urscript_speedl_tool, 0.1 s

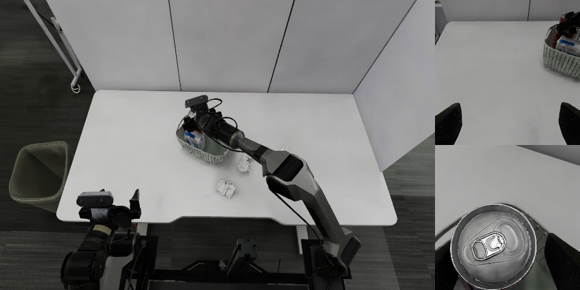R -66 808 582, -29 71 64, 91 0 41, 69. L -256 683 239, 0 53 85, 100 0 0, 85. Camera 931, 1 87 50, 100 -1 0

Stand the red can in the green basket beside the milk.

speedl(in_tool([0.024, 0.002, -0.146, 0.00, 0.00, 0.00]), a=5) # right
rq_move(78) # right
speedl(in_tool([0.061, 0.051, 0.041, -0.31, -0.35, 0.66]), a=5) # left
rq_move(41) # left
